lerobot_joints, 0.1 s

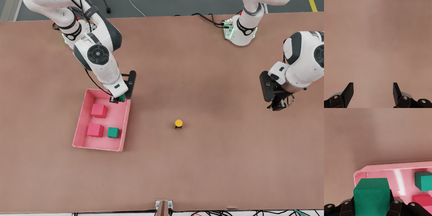R joints 11 13 25 -117 -8 126 -40, 470 -198 183, -1 -4 -100, 99 -16 0, 51. L joints -18 0 14 -128 1 128 85, 525 502 211, 0 0 -100, -100 -2 0, 70. Camera 849 24 1054, -33 -1 -94, 2 100 -2
{"right_j1.pos": 11.4, "right_j2.pos": 13.1, "right_j3.pos": 24.8, "right_j4.pos": -116.5, "right_j5.pos": -7.7, "right_j6.pos": 125.9, "right_j7.pos": -39.5, "right_grip.pos": 57, "left_j1.pos": -18.1, "left_j2.pos": 0.4, "left_j3.pos": 14.1, "left_j4.pos": -127.8, "left_j5.pos": 1.2, "left_j6.pos": 127.7, "left_j7.pos": 84.9, "left_grip.pos": 79}

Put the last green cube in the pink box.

{"right_j1.pos": 9.0, "right_j2.pos": 13.6, "right_j3.pos": 23.6, "right_j4.pos": -117.5, "right_j5.pos": -6.4, "right_j6.pos": 129.1, "right_j7.pos": -45.0, "right_grip.pos": 12, "left_j1.pos": -18.1, "left_j2.pos": 0.4, "left_j3.pos": 14.1, "left_j4.pos": -127.8, "left_j5.pos": 1.2, "left_j6.pos": 127.7, "left_j7.pos": 84.9, "left_grip.pos": 79}
